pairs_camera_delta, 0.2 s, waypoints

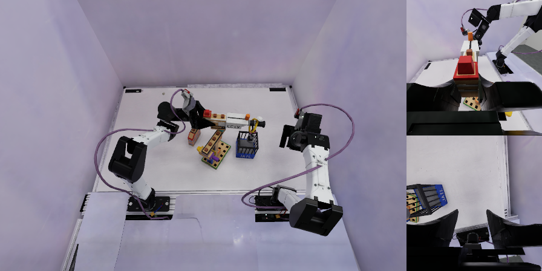R 408 46 877, 16 -4 99, 97 20 -15, 74. L 42 -65 809, 98 5 -19, -13 87 -48, 31. Camera 953, -2 -51 -86

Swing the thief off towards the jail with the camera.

R: position x=+0 y=-1 z=+0 rotation rx=+0.2 ry=+0.1 rz=-0.1 grip=+1 | L: position x=-1 y=+1 z=+25 rotation rx=-5.5 ry=-1.6 rz=+2.4 grip=-31
